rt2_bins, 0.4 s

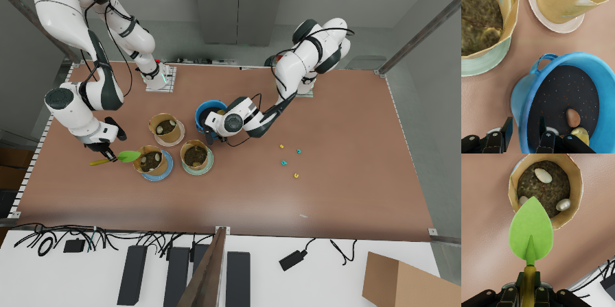R 663 -512 291, 22 -12 -97, 67 74 6, 17. L 452 -51 179, -35 -27 -90, -85 -30 42, 36. Camera 875 27 1047, -31 0 -95, -3 100 1

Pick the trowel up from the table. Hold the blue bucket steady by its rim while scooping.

0 128 161 125 109 102 150 255 128 128 128 128 128 128 152
